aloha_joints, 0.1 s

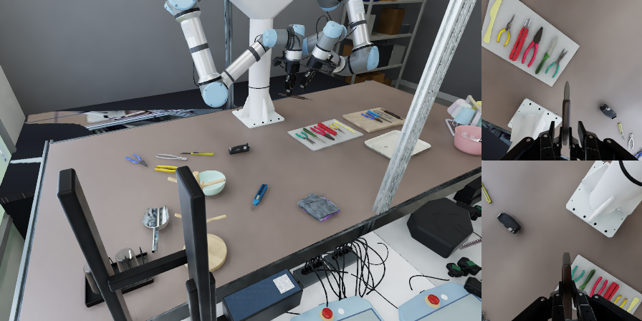R joints 22 -34 113 -130 102 -140, 316 -4 271, 3 -3 -100, -56 82 -4, 18. L joints -41 -143 -108 -60 -137 -95, 371 35 311, -28 -19 -94, 56 -83 0, 42. Camera 1445 -870 789, -74 38 -56, 45 89 0
[-0.710, -2.489, -1.880, -1.043, -2.399, -1.656, 0.48, 0.381, -0.596, 1.971, -2.263, 1.780, -2.448, 0.21]

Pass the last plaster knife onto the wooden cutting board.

[-0.710, -2.489, -1.880, -1.043, -2.399, -1.656, 0.49, 0.421, -0.507, 1.961, -2.345, 1.805, -2.487, 0.00]
